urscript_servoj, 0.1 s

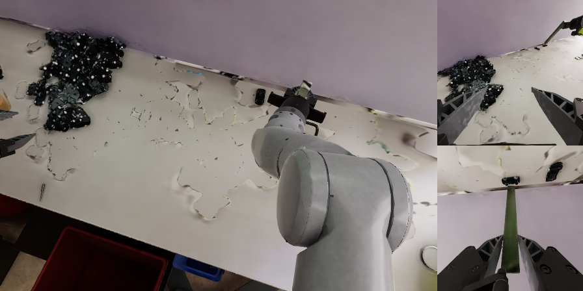R joints 14 -100 -82 -70 3 36 18, 680 -121 187, 92 -13 -37, 14 99 0, 24. L joints 152 -23 -139 -82 -54 4 -50, 360 515 197, 75 -37 -55, -45 -89 -1, 83. Camera 156 -51 848, 41 13 -90, 30 -95 0
servoj([0.2392, -1.7431, -1.4393, -1.2158, 0.0563, 0.6226, 0.3200]) # right
rq_move(181) # right
servoj([2.6460, -0.4095, -2.4225, -1.4278, -0.9465, 0.0746, -0.8807]) # left
rq_move(0) # left

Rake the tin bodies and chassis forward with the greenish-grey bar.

servoj([0.1534, -1.7333, -1.4597, -1.0463, 0.0462, 0.5471, 0.3095]) # right
rq_move(255) # right
